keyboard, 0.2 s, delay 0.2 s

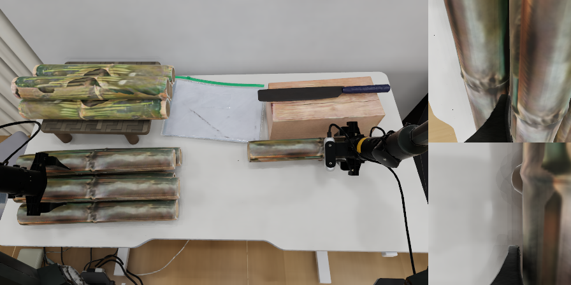R 318 801 404, -14 87 47, 0 -47 88, 67. L -427 700 265, 28 93 24, 2 -26 97, 79. Camera 855, -5 88 48, 100 6 0

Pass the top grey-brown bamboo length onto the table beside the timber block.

R> f13 w4 e1 x22 L> d4 f13 s3 q1 x5
